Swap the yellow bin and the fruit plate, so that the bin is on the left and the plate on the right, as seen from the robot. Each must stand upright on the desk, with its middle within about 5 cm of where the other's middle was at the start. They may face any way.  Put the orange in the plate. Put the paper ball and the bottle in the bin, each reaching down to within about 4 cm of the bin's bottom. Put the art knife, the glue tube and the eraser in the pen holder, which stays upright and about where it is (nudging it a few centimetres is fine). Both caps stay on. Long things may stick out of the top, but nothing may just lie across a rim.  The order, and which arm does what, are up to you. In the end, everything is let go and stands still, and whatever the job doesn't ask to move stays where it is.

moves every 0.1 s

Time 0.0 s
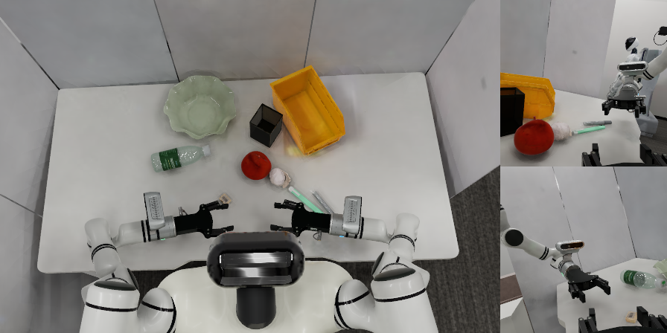C571 R514797316402509517518524595059e576751273 L486801317596519520524485404059e428752266

R505502504500500496500 L498498503499500504491
R510505508499501491500 L496496506499500508491
R519509515499502483500 L494494509499501514494
R526513519498503477500 L492494512497500520500
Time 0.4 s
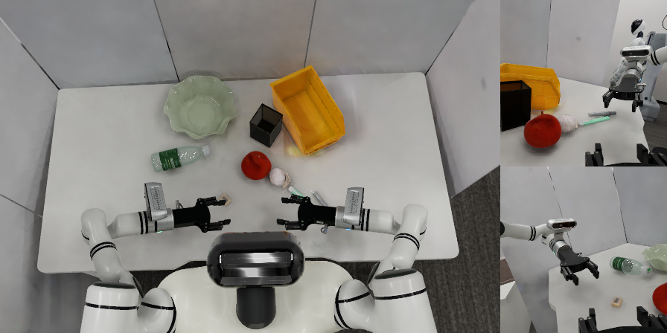C571 R521800322406528518525522595059e574752269 L483799321591536520526485405051e431753261

R527515526499503473500 L490501515497495522500
R524516528498503472500e503500496 L490511514497491521500e503503478
R511515534498503471500e501499503 L491524513497484519500e508503469
R504516538499503470500 L488532513498479518500
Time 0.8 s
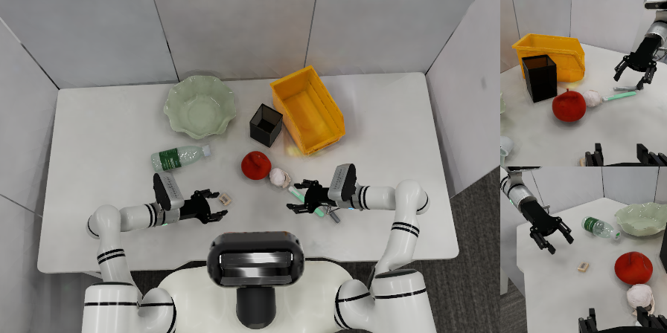C571 R528807334426565520537513592059e573752268 L479805327572562531546491412051e435754252

R493513540500502472500 L490534511498479515500
R486511539500502474500 L492530511499481514500
R487507529500500481500e498491528 L492522507499486510500
R491503520501499487500e507491522 L494514505500491507500e497498488
